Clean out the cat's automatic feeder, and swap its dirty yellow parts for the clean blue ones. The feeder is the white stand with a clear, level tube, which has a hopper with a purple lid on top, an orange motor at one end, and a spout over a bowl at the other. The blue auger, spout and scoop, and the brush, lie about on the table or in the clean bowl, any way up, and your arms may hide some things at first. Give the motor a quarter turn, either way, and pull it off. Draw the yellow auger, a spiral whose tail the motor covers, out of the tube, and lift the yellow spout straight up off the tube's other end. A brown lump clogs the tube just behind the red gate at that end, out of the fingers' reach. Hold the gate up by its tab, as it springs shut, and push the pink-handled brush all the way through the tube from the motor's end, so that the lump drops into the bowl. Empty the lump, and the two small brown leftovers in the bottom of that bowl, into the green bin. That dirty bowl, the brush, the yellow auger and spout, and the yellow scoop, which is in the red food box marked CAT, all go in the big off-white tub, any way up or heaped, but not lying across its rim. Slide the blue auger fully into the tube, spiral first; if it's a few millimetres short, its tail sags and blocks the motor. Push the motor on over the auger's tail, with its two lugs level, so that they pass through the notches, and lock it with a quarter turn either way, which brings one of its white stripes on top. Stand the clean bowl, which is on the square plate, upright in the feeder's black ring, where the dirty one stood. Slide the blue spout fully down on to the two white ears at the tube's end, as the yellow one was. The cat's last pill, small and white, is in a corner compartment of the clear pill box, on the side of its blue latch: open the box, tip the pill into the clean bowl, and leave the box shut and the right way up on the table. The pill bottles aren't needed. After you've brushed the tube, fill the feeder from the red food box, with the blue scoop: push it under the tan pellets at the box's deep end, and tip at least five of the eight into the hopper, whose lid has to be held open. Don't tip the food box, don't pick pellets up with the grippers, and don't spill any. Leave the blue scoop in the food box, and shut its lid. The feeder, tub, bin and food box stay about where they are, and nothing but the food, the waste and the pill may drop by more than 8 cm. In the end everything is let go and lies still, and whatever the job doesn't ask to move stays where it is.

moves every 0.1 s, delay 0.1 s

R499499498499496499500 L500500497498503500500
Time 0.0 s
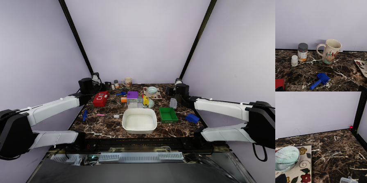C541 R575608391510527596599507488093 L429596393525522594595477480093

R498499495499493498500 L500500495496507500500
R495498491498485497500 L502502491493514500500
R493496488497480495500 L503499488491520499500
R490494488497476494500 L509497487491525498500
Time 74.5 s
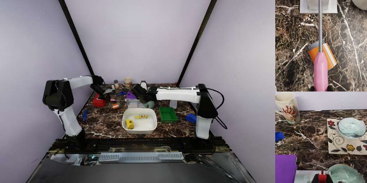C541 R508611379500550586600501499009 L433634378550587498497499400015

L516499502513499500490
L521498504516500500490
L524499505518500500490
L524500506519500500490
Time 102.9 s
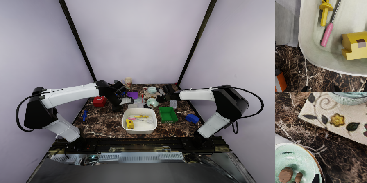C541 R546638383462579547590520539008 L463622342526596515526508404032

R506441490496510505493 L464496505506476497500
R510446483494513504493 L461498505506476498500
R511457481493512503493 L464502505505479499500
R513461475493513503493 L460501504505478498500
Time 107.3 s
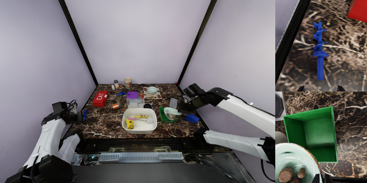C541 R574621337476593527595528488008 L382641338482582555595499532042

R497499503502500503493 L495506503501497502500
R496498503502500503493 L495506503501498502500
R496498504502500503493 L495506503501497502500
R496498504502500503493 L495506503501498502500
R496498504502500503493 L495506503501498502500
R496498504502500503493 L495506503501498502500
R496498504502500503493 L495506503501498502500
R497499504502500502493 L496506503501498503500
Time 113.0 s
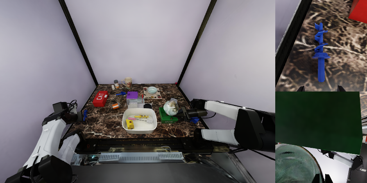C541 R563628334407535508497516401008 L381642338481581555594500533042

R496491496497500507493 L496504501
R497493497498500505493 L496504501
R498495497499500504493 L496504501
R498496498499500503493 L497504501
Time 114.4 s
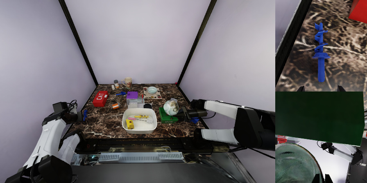C541 R562627333405530507497514401008 L381642338481581555594500533042

R499497499 L497504502
R499497500 L497504502
R499497500 L497504502
R499497500 L497504501
R499495499501499499493 L497504501
R500493498503497496493 L497504501
R500489497507494490493 L496504501
R499485498511491484493 L497504501
R498484498515489478493 L497504501
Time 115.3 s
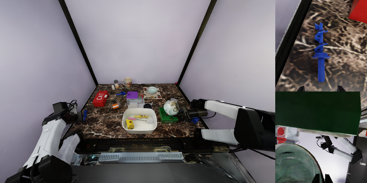C541 R562623333406534505502520402008 L381642338481581555594500533042

R496486496515488475493 L497504502
R494491496512490473493 L497504501
R493493499511492472493 L497504501
R491495502512493472493 L497504501
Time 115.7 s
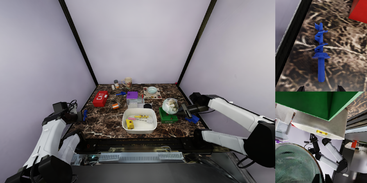C541 R558618329414551496523530407008 L381642338481581555594500533042

R490495508515495472493 L496504501
R488495513518496473493 L496504501
R486494517520497474493 L496504501
R483493521522498475493 L497504502
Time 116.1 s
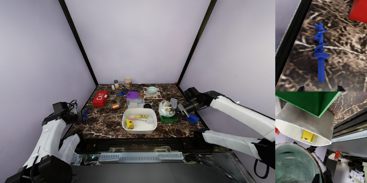C541 R553617325427567489541531415008 L381642338481581555594500533042

R481493525523499476493 L497504502
R478495528524500476493 L497504501
R477495529526500477493 L497503501
R474495530527500479493 L498503501
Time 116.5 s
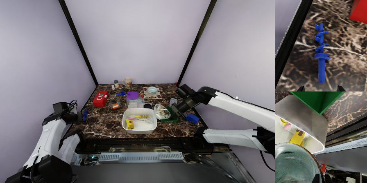C541 R546618323448585489562529427008 L381642338481581555594500533042

R473495531528500480493 L498504501
R472496531529500481493 L498504500
R472496530529499482493 L498503500
R473498529529499482493 L498503500
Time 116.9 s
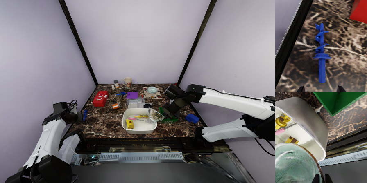C541 R538620323464593496575526439008 L381642338480581555594500533042

R474498528529498482493 L498503501
R475500528529498483493 L498503501
R476500527529497483493 L498503501
R478501527529496483493 L498503501
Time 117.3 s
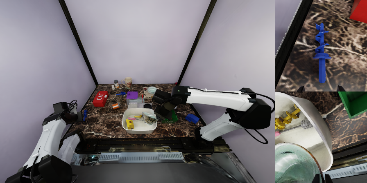C541 R529625324484598507587517453008 L381642338480581555594500533042

R479500527530495483493 L498503501
R481501527530494483493 L498503500
R484501527530493483493 L498501500
R487500527531492482493
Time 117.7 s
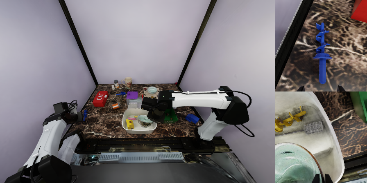C541 R524630324498598518592508463008 L381643338480581555594500534042

R490501525530490481493
R494502523530490482493
R496502522528489483493
R500502519525491488493
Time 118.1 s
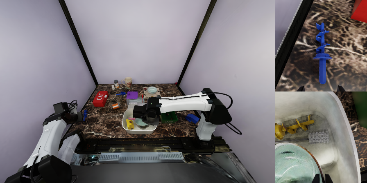C541 R521636326512594533596497472008 L381642338480581555594501534042

R501501517521493492493
R501499515518495496493
R502499515516496497493
R501500514516497498493
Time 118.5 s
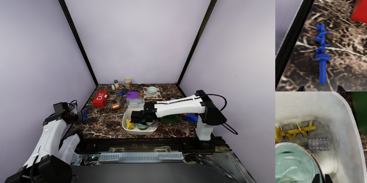C541 R522640326516591538597493476008 L381642339479581555594501534042

R500500514515497499493
R500501514515497499493
R500501514515497499493
R499500514515498499493
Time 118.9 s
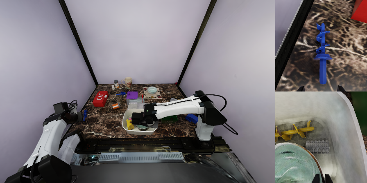C541 R523642326517591538597492476008 L381643338479581555594501534042

R498497514515498500493
R500497514515498499493
R500497514515498499493
R500497514515498499493
R500497514514498499493
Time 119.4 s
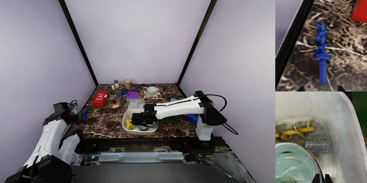C541 R523642326517591539597492477008 L381643338479581555594501534042

R500497514514498499493
R500497514514498499493
R500497514514498499493
R500497514514498499493
R500497514514498499493
R500497513514498499493
R500497513512499499493
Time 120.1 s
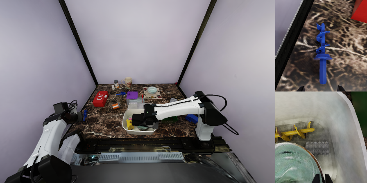C541 R523643326516589542597493478008 L381643338479581555594501534042

R500496513510500499493
R500496513508500500493
R500496513508501500493
R500496513508501500527
R500496513508501500527
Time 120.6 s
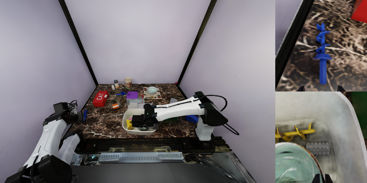C541 R523643326516588544597493478010 L381643338479581555594501534042

R500496513508500499523
R500493513508500499500
R501493512508500498500
R501492511508500499500
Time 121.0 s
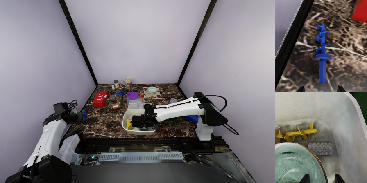C541 R522644327515588544597495478033 L381643338479581555594501534042

R501492511508500499500
R500483507507500499500
R500474503507500498500
R505457502504502500500
R509441501501504502500
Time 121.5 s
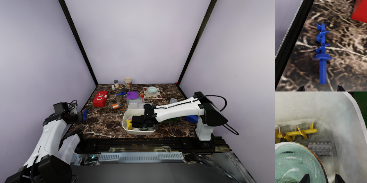C541 R521640326515588545598494479033 L381643338479581555594501534042

R522442511499505503509
R535445517498505503509
R543452524497505503506
R547463529497504502512
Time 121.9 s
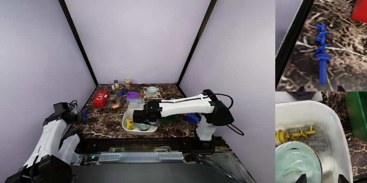C541 R527628330511591541596500473043 L381643338479581555594501534042

R549475529496502499512
R547482527496501498508
R545484528497500499511
R544485528497499500511
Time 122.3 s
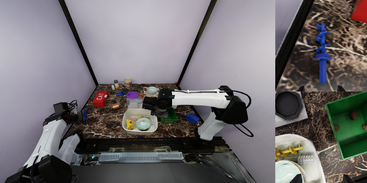C541 R538625337513593535595498469056 L381643338479581555594501534042

R543486528498499501508
R542488530498498501511
R539491530499498502510
R538494530499498502507
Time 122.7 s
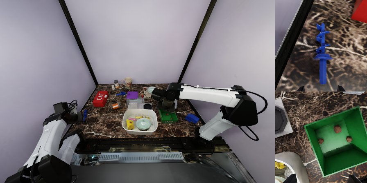C541 R552623345514595530594497466073 L381643338479581555594501534042

R537496531499498502511
R536497531499497502510
R534498531500497503507
R534500531500497503508
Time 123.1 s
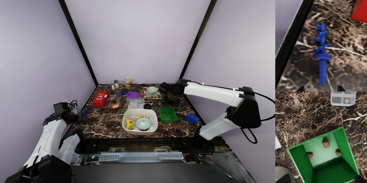C541 R563625354513596524593496464083 L381643338479581555594501534042

R534501531500497503508
R533502532501497503505
R533506532500497503500
R532511532500497502500
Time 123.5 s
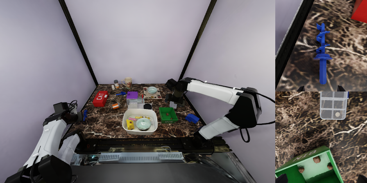C541 R574628362510597521592498462090 L381643338479581555594501534042

R530514531499497502500
R520510523499497501500
R516511521500497501500
R513510518500498501500
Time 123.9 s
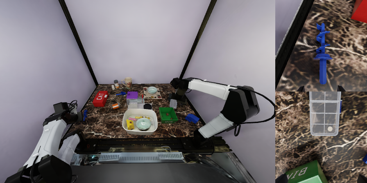C541 R581633368508598516592499462090 L381643338479581555594501534042

R516511519500499501500
R516511517500500501500
R514509515500500500500
R510505512
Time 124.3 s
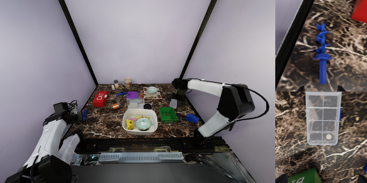C541 R585638372506599513592500461090 L381643338479581555594501534042

R508504511501500500500
R508503510
R508504509501501500500
R509505508
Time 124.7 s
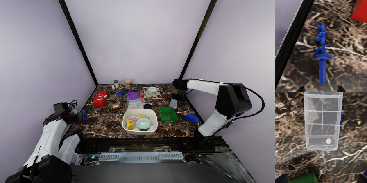C541 R586640374505599513592501461090 L381643338479581555594501534042

R508506508500501500500
R508504507
R507501507
R506498506
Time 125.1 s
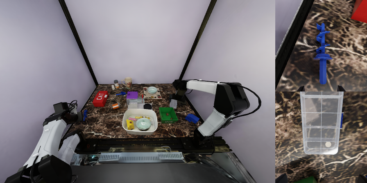C541 R586642374504599511592501461090 L381643338479581555594501534042

R506496505
R506496505
R506496505
R505497504
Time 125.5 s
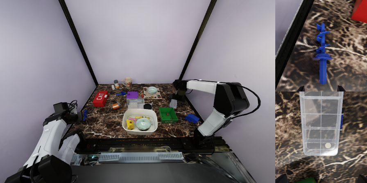C541 R587642374504599511592501461090 L381643338479581555594501534042

R504497504
R504497504
R504496504
R504497504
R504497504
R504497504
R504497504
R505497504
R504497504
R504497504
R503497503
R503497503
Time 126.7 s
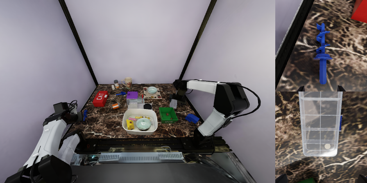C541 R587642375504599511592501461090 L381643338479581555594501534042

R503505507
R503514511502501498500
R503522513
R503525512
R504521510
R504515510502501498500
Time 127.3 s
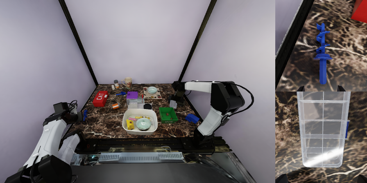C541 R587650377504599511592501461090 L381643338479581555594501534042

R504512508503501498500
R505511506502501498500
R505509504
R505508504
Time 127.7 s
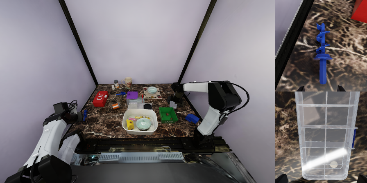C541 R587653379504599512592501460090 L381643338479581555594501534042

R505508504
R505510503
R505509502
R505506502
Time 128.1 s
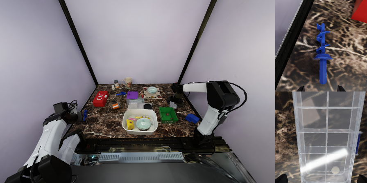C541 R587655379504599512592502460090 L381643338479581555594501534042

R505503502
R505501502
R505501501
R505501500
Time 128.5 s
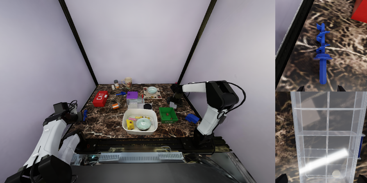C541 R587656380503599513592502460090 L381643338479581555594501534042

R505501500
R505501500
R504501500
R503501500
hold
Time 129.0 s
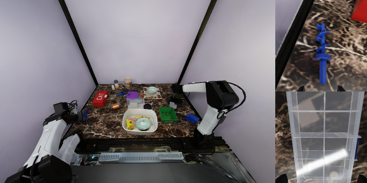C541 R588656380505599513592501460090 L381643338479581555594501534042

hold
R500500500500500500495
R500500500500500500495
R500500500500500500490
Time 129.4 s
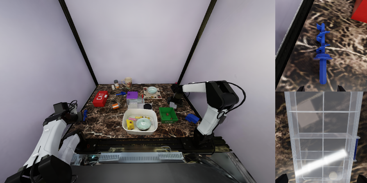C541 R588656380505599513592500460086 L381643338479581555594501534042

R500500500500500500490
R500500500500500500490
R500500500500500500490
R500500500500500500490
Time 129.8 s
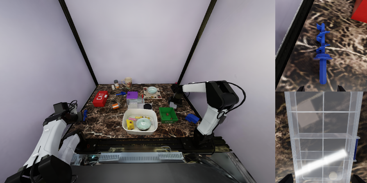C541 R588656380505599513592500460073 L381643338479581555594501534042

R500500500500500500490
R500500500500500500490
R500500500500500500490
R500500500500500500495
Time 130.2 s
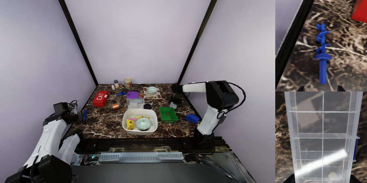C541 R588656380505599513592500460066 L381643338479581555594501534042

R500500500500500500495
R500500500500500500495
R500500500500500500505
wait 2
R500490500
R500481500
R500469499
R499458500
